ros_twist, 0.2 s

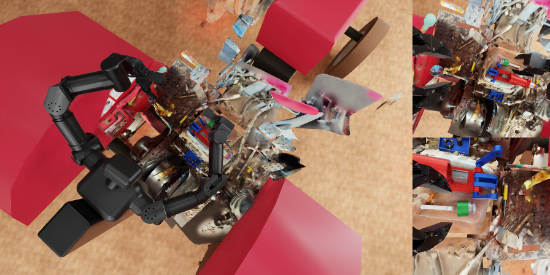R 584 -141 206, 1 24 -97, 100 6 3, 65. L 467 173 488, 4 -25 -97, -96 -28 3, 52. Camera 324 -289 1586, 12 10 -99, 66 -76 0

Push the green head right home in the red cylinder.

right_twist: {linear: {x: 0.012, y: 0.021, z: -0.040}, angular: {x: 0.02, y: 0.04, z: 0.04}}
right_gripper: {position: 0.066}
left_twist: {linear: {x: 0.000, y: 0.000, z: 0.000}, angular: {x: 0.00, y: 0.00, z: 0.00}}
left_gripper: {position: 0.053}
